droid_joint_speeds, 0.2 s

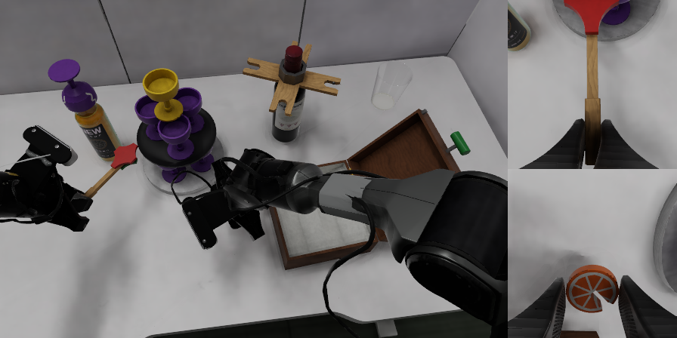R joints 48 119 -76 -11 36 -59, 317 12 56, 26 16 -95, 86 42 30, 36. L joints 1 83 -47 -28 39 63, 317 251 138, 34 -27 -90, -64 -76 -1, 11. Camera 17 1 694, 51 -5 -86, -10 -99 0

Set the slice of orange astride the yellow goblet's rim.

[-0.11, -0.11, 0.12, -0.23, -0.44, 0.64, 0.65, 0.00, 0.00, 0.00, 0.00, 0.00, 0.00, 1.00]
